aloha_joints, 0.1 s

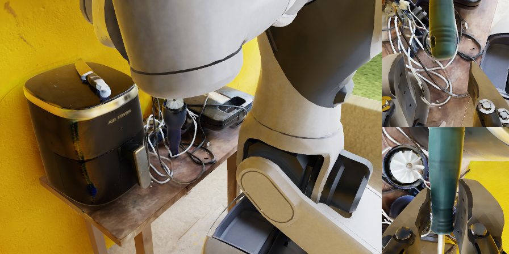R joints -24 -62 18 -121 -37 -28 68, 325 93 349, 22 63 -75, 81 31 50, 19. L joints 149 -11 -137 -132 17 -39 -29, 299 190 373, 25 -75 -61, -95 -31 -1, 46. Camera -204 737 619, 52 -68 -52, -80 -61 0
[2.607, -0.197, -2.398, -2.311, 0.294, -0.685, -0.498, 0.36, -0.415, -1.076, 0.313, -2.116, -0.653, -0.492, 1.183, 0.15]

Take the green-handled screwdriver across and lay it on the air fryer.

[2.611, -0.128, -2.349, -2.316, 0.331, -0.618, -0.437, 0.37, -0.415, -1.076, 0.313, -2.116, -0.654, -0.491, 1.183, 0.00]
